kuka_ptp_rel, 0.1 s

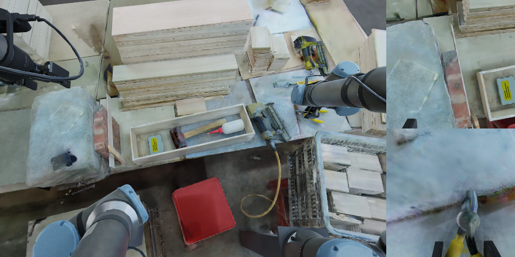R joints -94 -136 -101 -34 89 -81, 602 -512 43, -1 0 -100, 98 -22 -1, 38. L joints -54 -64 -115 -78 84 30, 387 418 500, 26 2 -96, 10 -99 0, 87. Camera 72 4 938, 42 5 -90, 6 -100 -3

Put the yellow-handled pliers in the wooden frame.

R: PTP_REL {A1 0.02, A2 0.66, A3 -0.13, A4 -0.39, A5 -0.06, A6 -3.08}
R: GRIP(0.2)
L: GRIP(87.6)
